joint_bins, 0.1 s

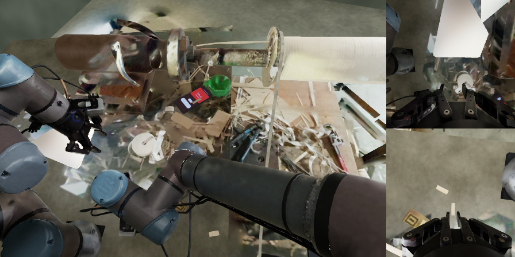R joints 155 -62 102 -131 -90 58, 135 199 16, 0 0 -100, -13 99 0, 22. L joints 60 -122 134 -107 -98 61, 292 340 189, 0 -18 -98, 100 -2 0, 51. Camera 56 -22 759, 47 12 -87, 12 -99 -7

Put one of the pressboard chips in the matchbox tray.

128 128 128 128 128 128 63 128 128 128 128 128 128 149
